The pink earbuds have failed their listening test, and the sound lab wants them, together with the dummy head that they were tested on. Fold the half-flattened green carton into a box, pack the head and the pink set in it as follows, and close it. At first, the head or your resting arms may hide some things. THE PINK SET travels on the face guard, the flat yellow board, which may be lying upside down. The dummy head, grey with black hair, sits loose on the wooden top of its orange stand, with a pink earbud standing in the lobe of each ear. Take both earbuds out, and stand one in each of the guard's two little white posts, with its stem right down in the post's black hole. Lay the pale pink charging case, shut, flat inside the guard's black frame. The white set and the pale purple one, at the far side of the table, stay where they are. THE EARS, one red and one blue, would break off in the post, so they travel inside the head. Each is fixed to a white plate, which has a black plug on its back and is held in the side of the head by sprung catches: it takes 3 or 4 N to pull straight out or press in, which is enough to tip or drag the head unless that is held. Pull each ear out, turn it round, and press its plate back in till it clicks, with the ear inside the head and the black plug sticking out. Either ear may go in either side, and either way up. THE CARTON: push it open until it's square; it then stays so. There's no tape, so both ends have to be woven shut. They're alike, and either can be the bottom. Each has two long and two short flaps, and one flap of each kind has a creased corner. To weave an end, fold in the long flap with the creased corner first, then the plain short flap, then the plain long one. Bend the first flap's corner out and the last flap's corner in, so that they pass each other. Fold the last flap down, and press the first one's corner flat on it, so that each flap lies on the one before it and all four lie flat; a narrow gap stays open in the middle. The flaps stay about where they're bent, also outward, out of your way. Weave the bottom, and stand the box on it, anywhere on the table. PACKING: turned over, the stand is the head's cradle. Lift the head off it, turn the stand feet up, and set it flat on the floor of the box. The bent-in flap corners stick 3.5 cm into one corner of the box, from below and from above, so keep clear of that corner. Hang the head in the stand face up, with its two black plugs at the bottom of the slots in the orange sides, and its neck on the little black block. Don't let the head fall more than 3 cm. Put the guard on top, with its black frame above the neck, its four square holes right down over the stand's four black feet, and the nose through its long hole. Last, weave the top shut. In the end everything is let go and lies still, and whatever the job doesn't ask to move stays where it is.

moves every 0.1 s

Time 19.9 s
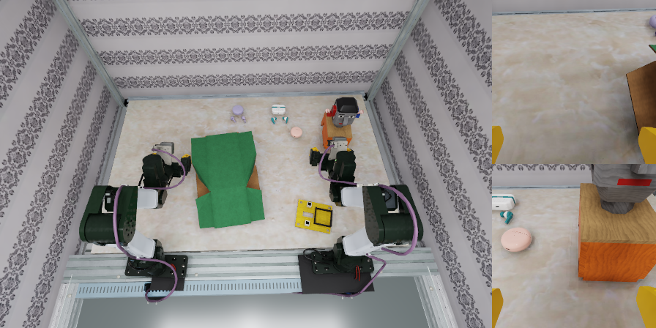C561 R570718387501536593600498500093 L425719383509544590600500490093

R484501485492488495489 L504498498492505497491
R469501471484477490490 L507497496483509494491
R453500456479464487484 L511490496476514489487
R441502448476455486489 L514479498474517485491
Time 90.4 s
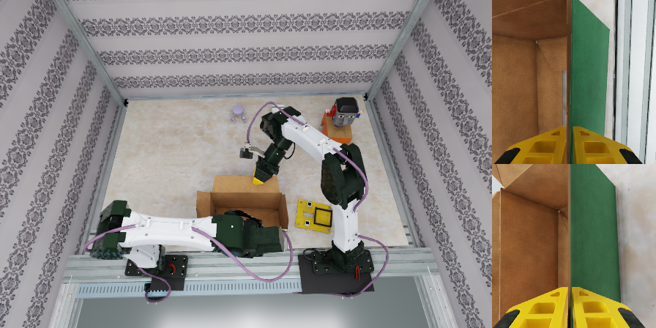C561 R502701340446564445501566575002 L505701302525591534496536407003

R501500497 L499499503
R501500497 L499499503
R501500497 L499499503
R500500497 L499499503
R500500497 L499499503
R500500497 L499499503
R501500497 L499499503
R501500497 L499499503
R501500497 L499499503
R502500497 L497500504
R503500497 L495502504
R504500497 L494503505
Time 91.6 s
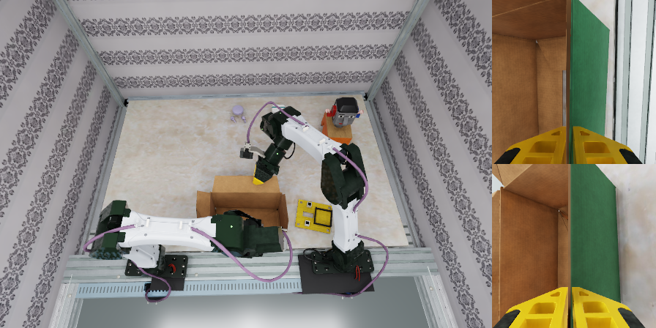C561 R502701340446564445501566575002 L504701302525591534496536407002

R505500496 L493504506
R504499496 L496503505
R503500496 L498504504
R502500495 L500504504
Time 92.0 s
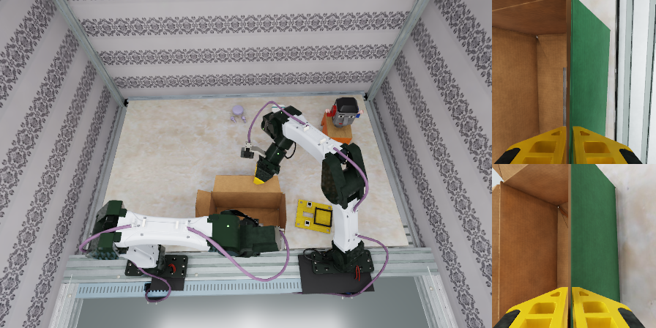C561 R503701341446564445501566576002 L503701302525591534496536407003

R502500495 L500504504
R502500495 L500504504
R502500495 L500504504
R502500495 L500504504
R502500495 L500504504
R502500496 L500504504
R503500496 L500504504
R502500496 L500504504
R502500495 L500504504
R502500495 L500504504
R502500496498501499514 L500503504501500501514
R502500495498501499509 L500502504501500501508
R502500496498501498515 L500501502501500502515
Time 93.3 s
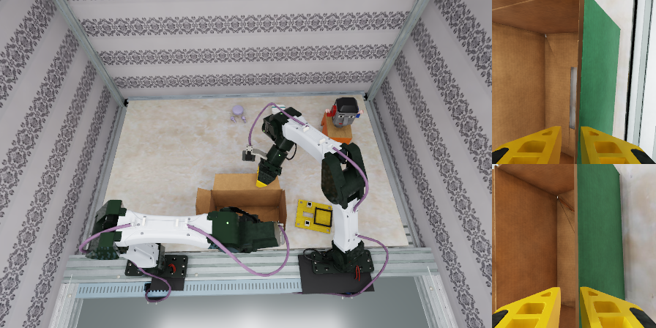C561 R505703339450566443500565576014 L502700306525589539500540408014

R495493501499504502507 L501502490497504503507
R494491502499504503515 L502502487496504503515
R493492503499504503511 L503502485495505503510
R503485508500507507506 L499491479494505503505
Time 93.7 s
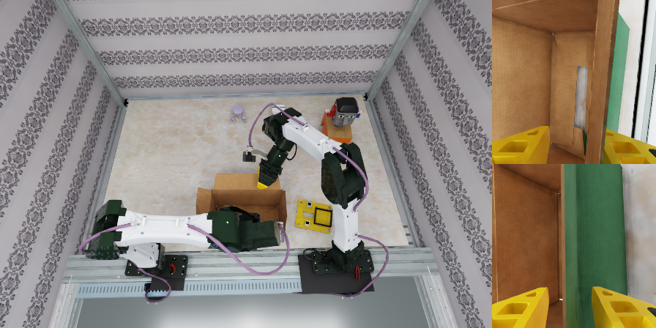C561 R505703339451565443501566575030 L502700308524588542502543410029

R514479513500510511500 L496479474493505503500
R525474517501512514500 L492468469493506503500
R531471517502512516500 L489463466493506503500
R530469513504510518500 L484464464493506504500
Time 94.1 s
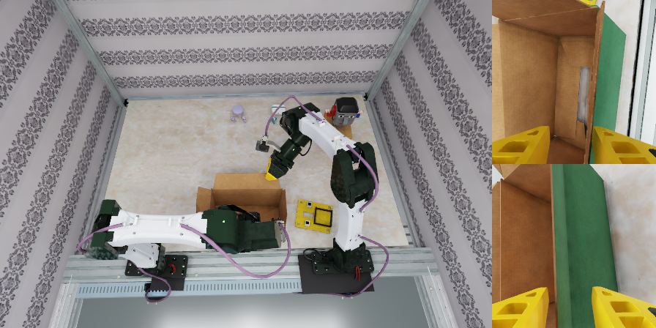C561 R513699346437561451505566575030 L502690305526587542503543410029

R528469508505508518500 L480464465493506505500
R538480493508504511508 L468472489488500506500
R549490479511500504508 L456480512483494506500
R558503462516496497514 L445491534477488504500
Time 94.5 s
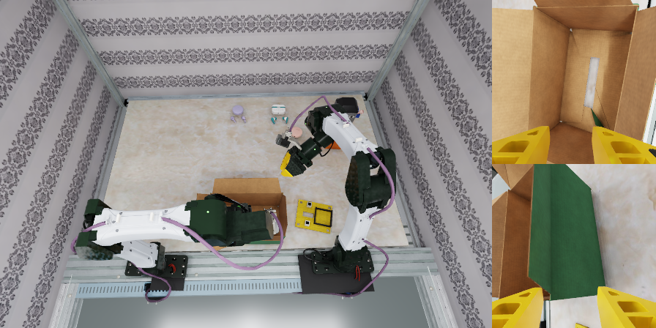C561 R526696347427558462505559580040 L494680310523588542514539409029

R563513455521494492511 L443496539473486501500
R565527455527493487515 L448503535472488496500
R565538464533494484510 L455510530472490493500
R565549475536496481515 L462515529474492488500
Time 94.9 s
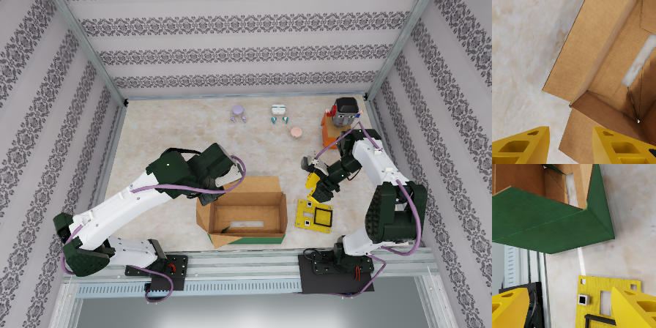C561 R546703330433570475511542590059 L471678335515592535547525416029

R565555482536498478511 L469515531477493482500
R564559487533500474515 L476513534483496476500
R564561490530502472510 L484509540490499472500
R546543500523499477505 L490508546496504470500
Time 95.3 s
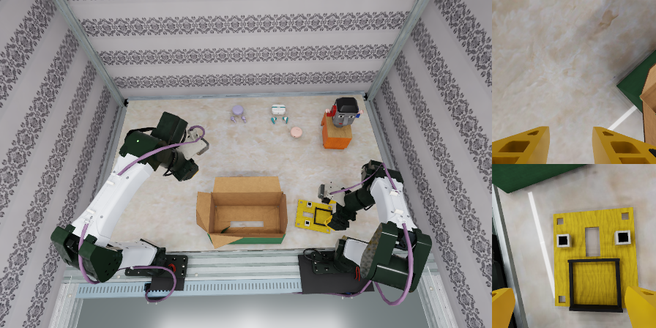C561 R563720320448585500524515596076 L449682352519593531571509431029

R530524509516497484500 L493510552501507469500
R517509515511494489500 L495514558505511470500
R512505512508496492500 L495515562509514470500
R509504509506497494500 L496514566515518471500
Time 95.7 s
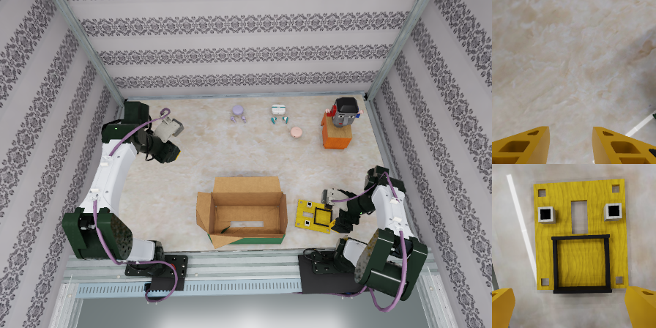C561 R567724322454589506523505597076 L433688371531587539579499439029

R508503508505498495500 L496513568519520472500
R506502506504498496500 L511506546516521477500
R504502503502499497500 L526498525512520482500
R502501502 L536489509509519485500
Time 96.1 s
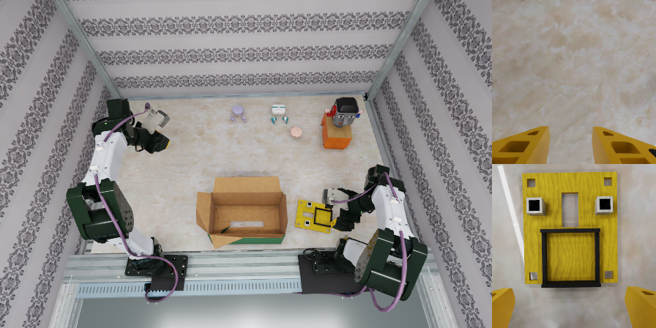C561 R569725323458590508521501598076 L424693385540578548577499436029

L538489503506518486500
L536492500503516487500
L535493499502515487500
L531494499501513488500
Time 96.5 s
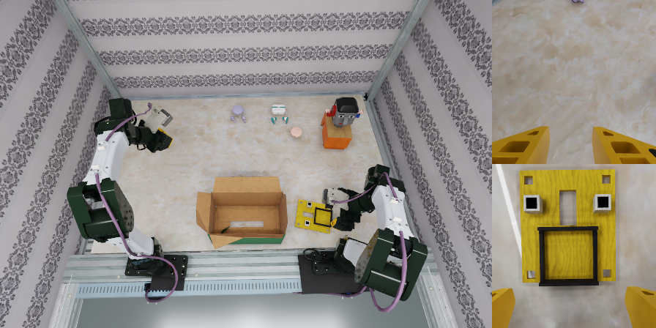C561 R569725324458590509521500598076 L427692386545576547573499432029

L524494499501510489500
L517491499501507491500
L513489499502505492500
L510491499501504494500
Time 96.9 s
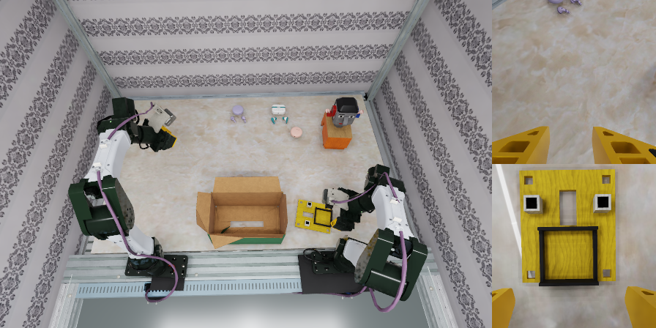C561 R569725324458590509521500598076 L431692386553572545568496427029

L507495498500502495500
L504498498499501497500
L502501498
L500502498
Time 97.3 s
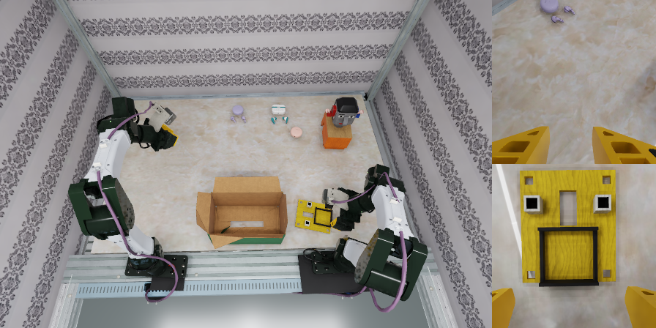C561 R569725324458590509521500598076 L433690386556570544566494425029

L499502498
L499502498
L499502499
L499502499
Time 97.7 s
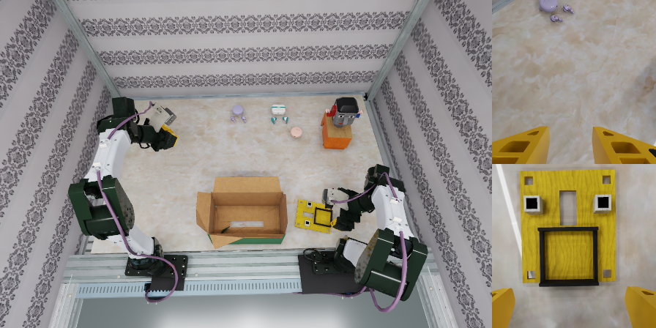C561 R569725324458590509521500598076 L433690386556570544566494425029

hold
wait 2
R495511499
R492520499500499501500
R492521500
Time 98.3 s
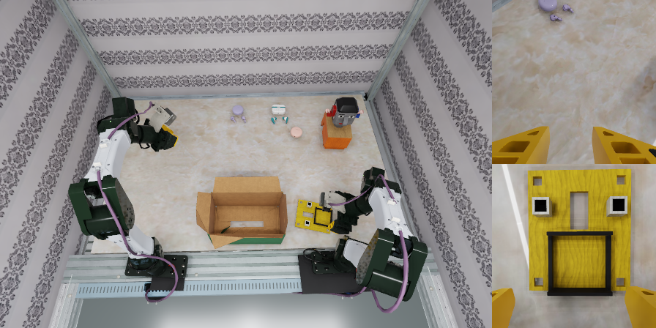C561 R567728321457590505519504598076 L433691386556570544566493425029

R494518507
R495516512504501500500
R495515512504501500500
R496514511503502501500
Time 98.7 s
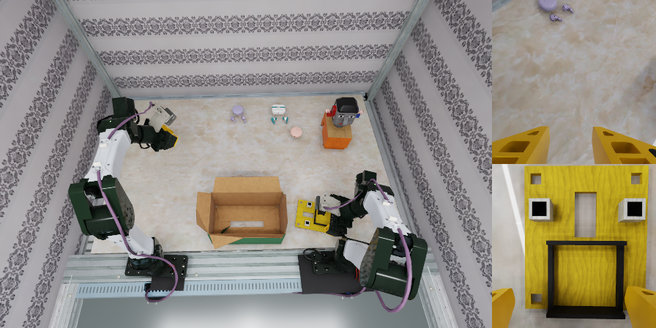C561 R565734321458591505519503598076 L433691386556570544566493425029

R497511511503502501500
R498508510503501501500
R497507509503501501500
R496508508
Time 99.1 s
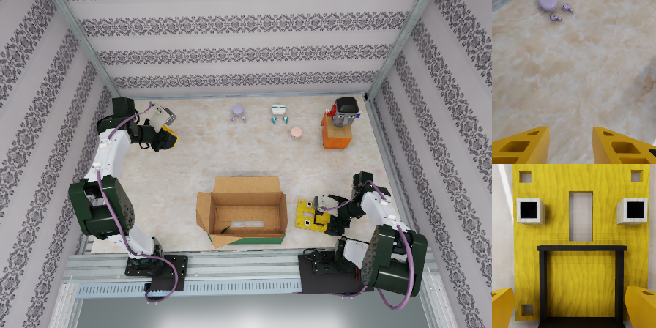C561 R564736322458591506519502598076 L433691386556570544566493425029

R495509507
R496508507
R497506507
R498506506
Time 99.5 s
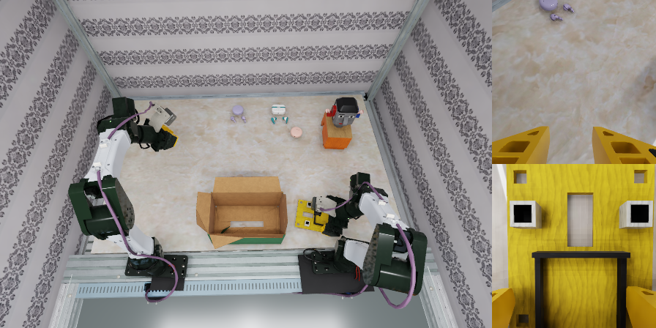C561 R564738322458591507520502598076 L433691386556570544566493426029

R499502506
R499501506
R499501505
R499500505
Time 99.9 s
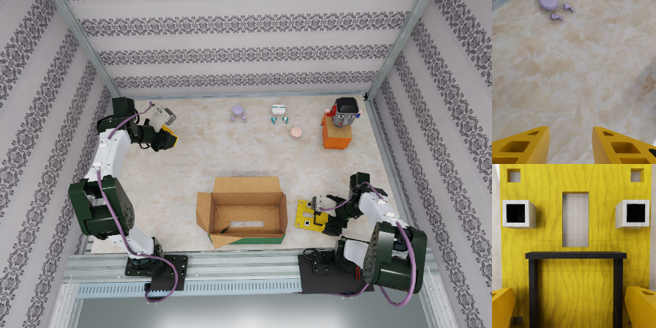C561 R564739323458591507520501598076 L433691386556570544567493426029

R498500503
R498499502
R499499501
hold
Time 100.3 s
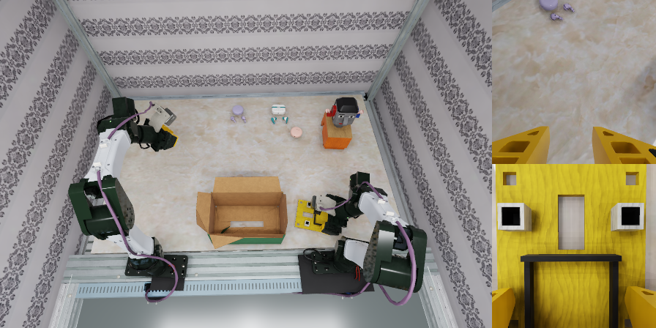C561 R563739324458590508520500598076 L433691386556570544567493426029

hold
hold
hold
R500500500500500500460
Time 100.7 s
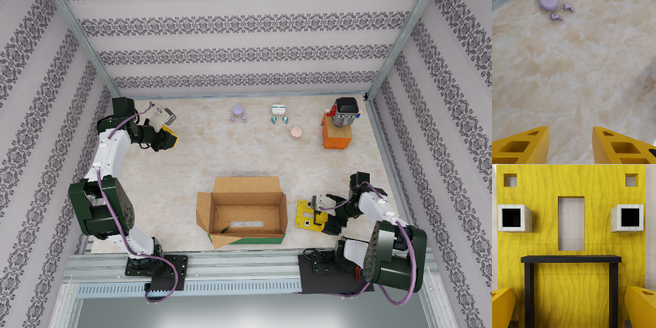C561 R563739324457590508520500598069 L433691386556570544567493426029

R500500500500500500460
R500500500499500500460
R500500500499500500460
R500500500500500500460
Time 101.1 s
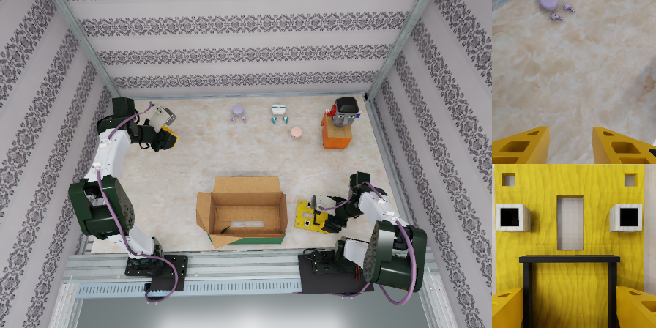C561 R563739324457590508520500598061 L433691386556570544567493426029

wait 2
R500485500
R500469500
R499457516498502498490
R498450533498503496490
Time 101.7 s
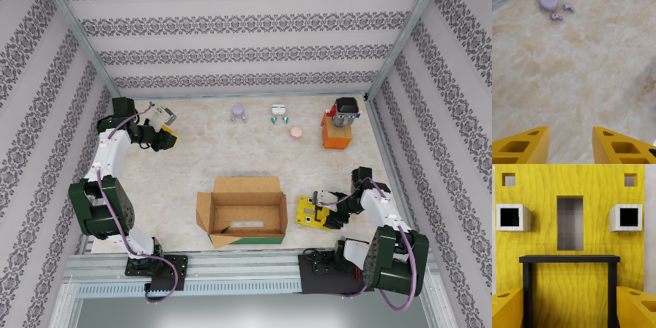C561 R563731328457590509520499598061 L433691386556570544567493426029

R490459552495506494490
R486470562493510492490
R478480568493513491490
R473483572496516490490
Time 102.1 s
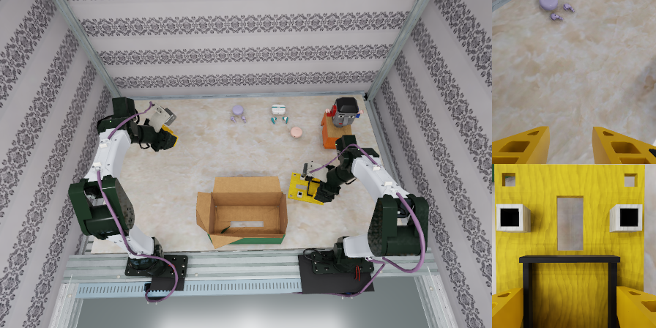C561 R555721347461592504523505597061 L433691386556570544567493426029

R465486573499517490490
R459488573502518491490
R451492569504518492490
R445494566506518493490
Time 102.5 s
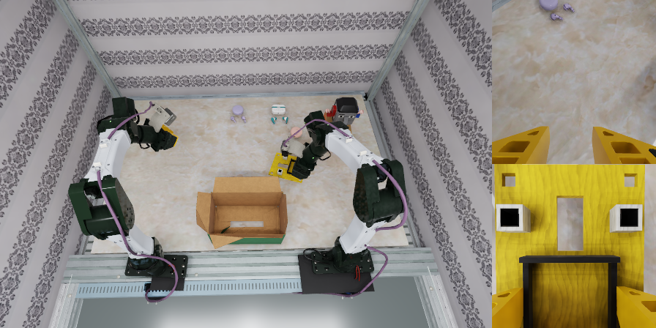C561 R540719365467594504532507594061 L433691386556570544567493426029

R438497560507518495490
R434498557508518496490
R430501550508518498490
R426502545509518499490
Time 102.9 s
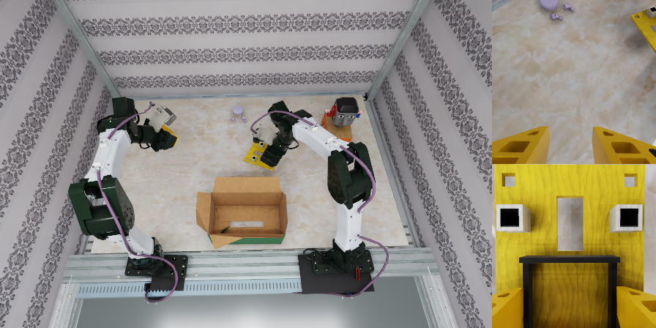C561 R514722380471595509544505590061 L433691386556570544567493426029

R423504536509518500490
R421505530509518501490
R420507522509518503490
R420509517510518504490
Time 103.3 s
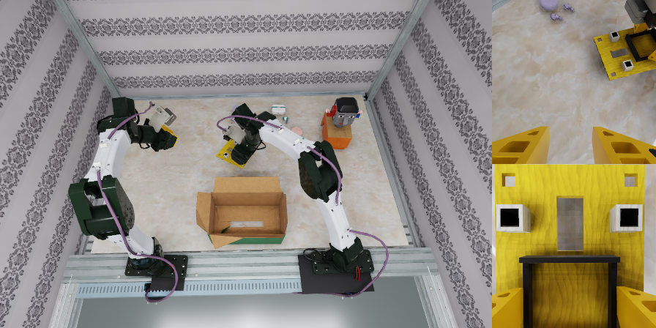C561 R487727383471595514553504585061 L433691386556570544567493426029

R426514511509517505490
R431518508509516506490
R455522511509514504490
R476523517509511503490
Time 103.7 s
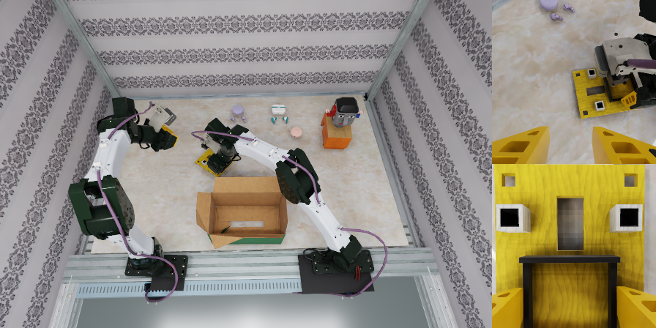C561 R467736379469594517560505580061 L433691386556570544567493426029

R491515522510509502490
R497513522509507502490
R500511519508505501490
R502509516507505499490
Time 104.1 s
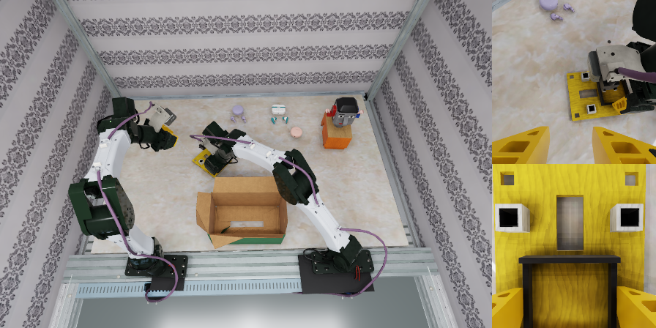C561 R464738380466592521562505578061 L433691386556570544567493426029

R503508514505504498490
R504507513505504498490
R504507513505504498490
R504507513505504498490
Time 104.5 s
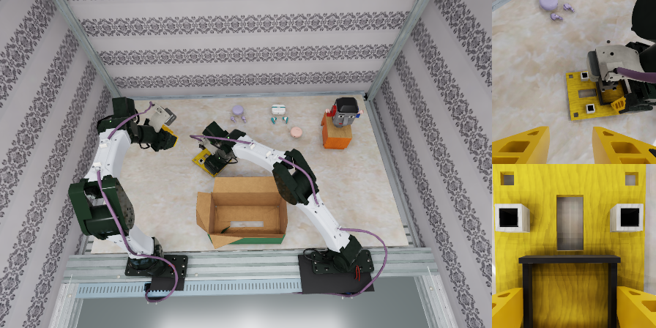C561 R463738381466592522562504578061 L433691386556570544567493426029

R504507512505504498490
R504506510503503498490
R504505506502502498490
R504503504
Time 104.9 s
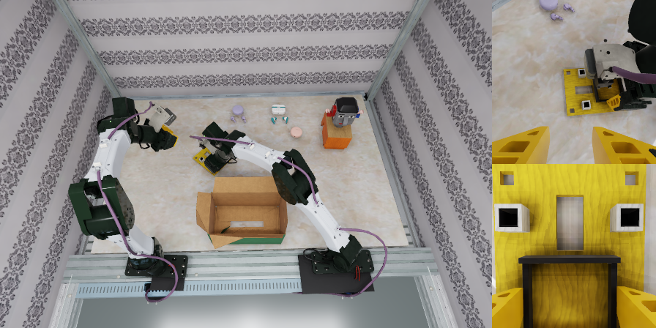C561 R464739383468591526564501577061 L433691386556570544567493426029

R503503503
R502503502
R502503501
R502502501
R502502501
R502502501
R502502501
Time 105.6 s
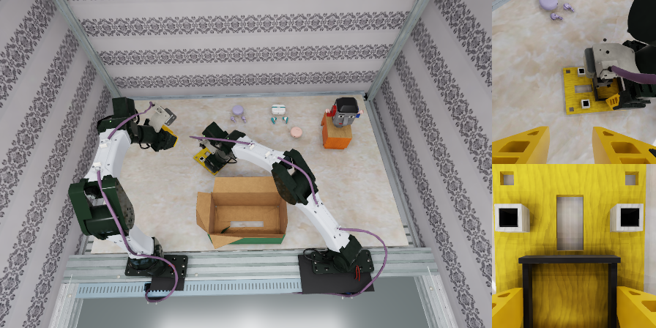C561 R464739384468591527565500576061 L433691386556571544567493426029

R502502500
R501502500
R502502500
R501502500
R501502499
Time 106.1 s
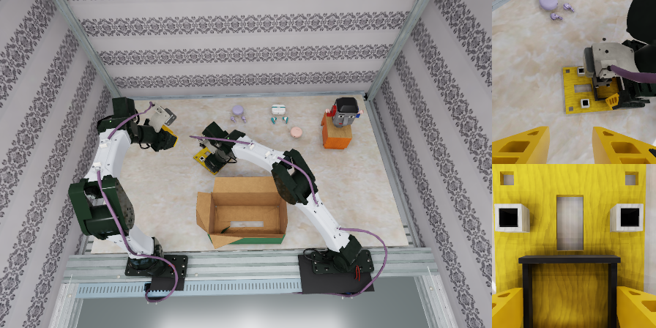C561 R464739384468591527565500576061 L433691386556571544567493426029

R501502499
R501502499
R501502499
R501502499
R501502499
R501502499
R501502499499500500516
R501502499499500500516
R501502499499500500514
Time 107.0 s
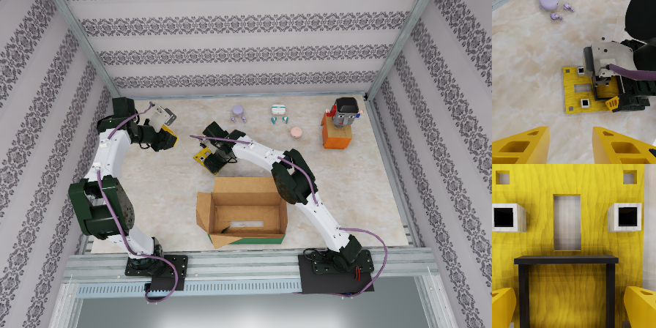C561 R464740384468591527565500576075 L433691386556571544567493426029

R500500498
R500500497
R500500498
R504490494
R507479491
R511469488
R514458486
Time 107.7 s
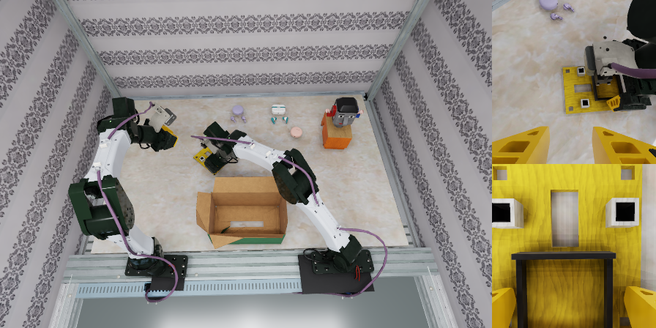C561 R466740384469591526565500576075 L433691386556571544567493426029

R530450487501502502500
R543441491503505504500
R557434499507508508493 L525503508496511504500
R562429510512511512493 L549505515492522508500
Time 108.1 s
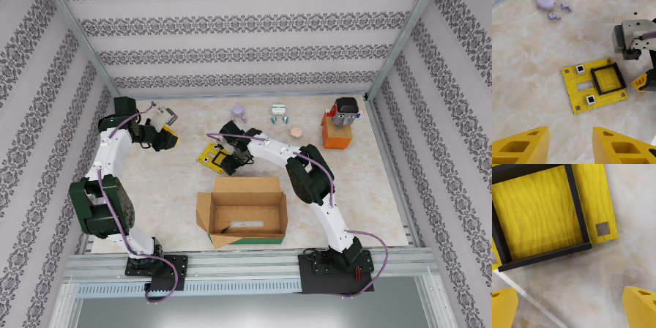C561 R486736379478595522571500570071 L436691387557572540563493423029

R561427515516512514491 L567507522489531511500
R557426519518512515495 L569511519487533513500
R554427519520512515493 L555513508487529513500
R556430518520513514495 L544514501487525513500
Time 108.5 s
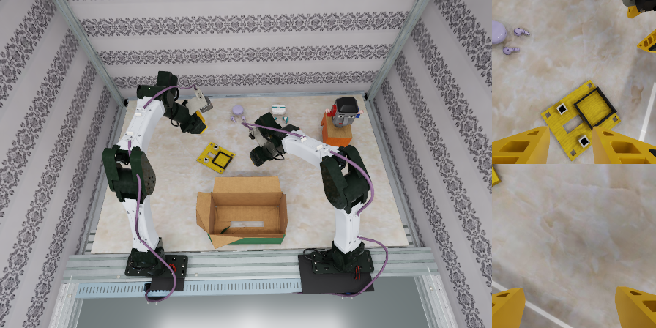C561 R513726383479592532583500555061 L461692399559579516535493407029

R558433517520513512492 L522512491488516510500
R559434517520514511495 L505510487490509507500
R560435516520514510493 L495509482491504505500
R561437514520514509495 L493505490495502504500
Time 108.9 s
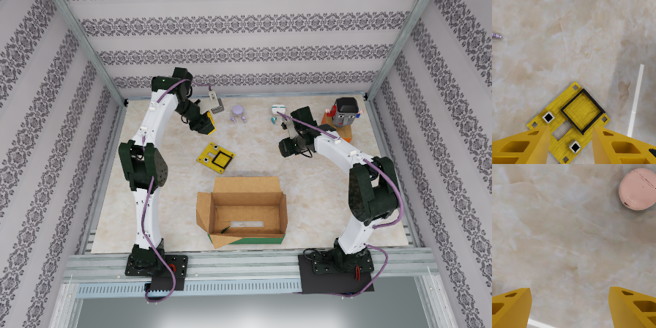C561 R535718387483589543593499538053 L467694397556583504526488404029

R561438514520514507492 L494504495497501503500
R561438513521514506495 L495503497498501502500
R561439513521514505493 L496503499
R562439513521514503495 L497503500
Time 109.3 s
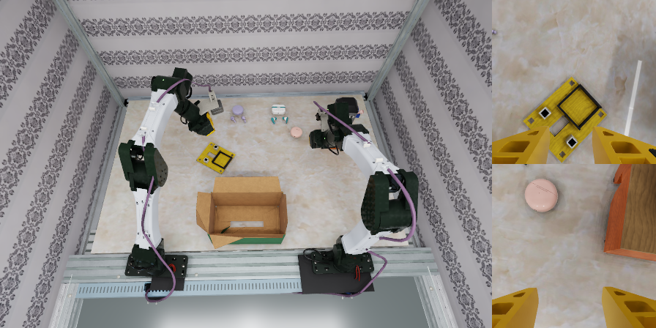C561 R565709391495584554599499510043 L466694395555584502525486404029

R562439514521513502492 L498503501
R562437515522513501495 L499503501
R536440515521506500500 L500502501
R510441516520499499500
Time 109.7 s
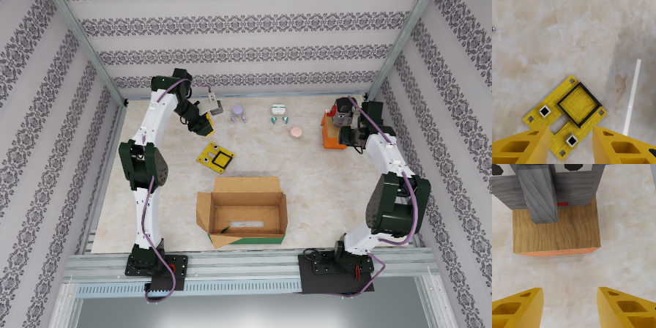C561 R588707391507582557599499489037 L465695396554584502525486404029

R490444517519494499500
R484447516518493499500
R484448515518493499500
R484448515518493499500
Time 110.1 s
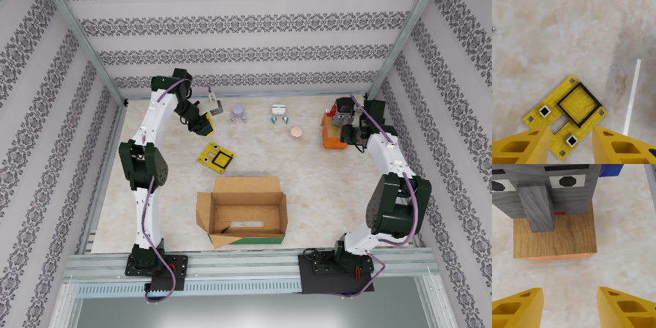C561 R587704393506580559600500490037 L465695396554584502525486404029

R486451513517494499500
R491462509513496499500
R496480504507498499500
R499496501
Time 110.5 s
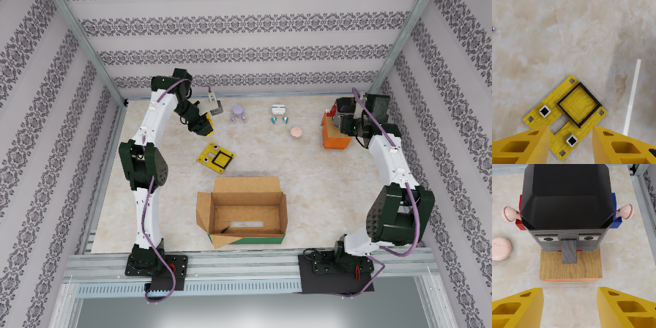C561 R584692396504571570600500495037 L465695396554584502525486404029

R500505499
R500505499
R500505499
R500505499
R500505499
R500505499
R500505499
R500505499
R501505499
R501504499
R501514507
R501521514
R501522515
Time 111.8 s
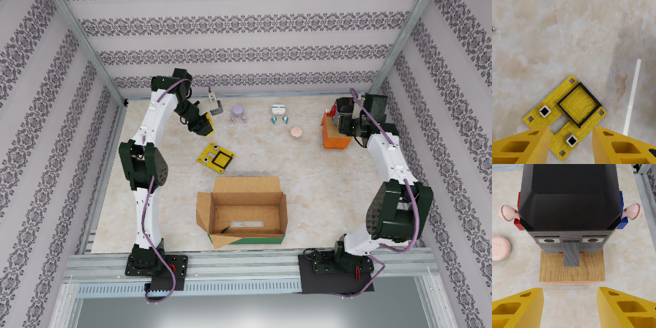C561 R584695398503572569600500496037 L465695396554584502525486404029

R502520516
R503514515
R503513515
R502512514
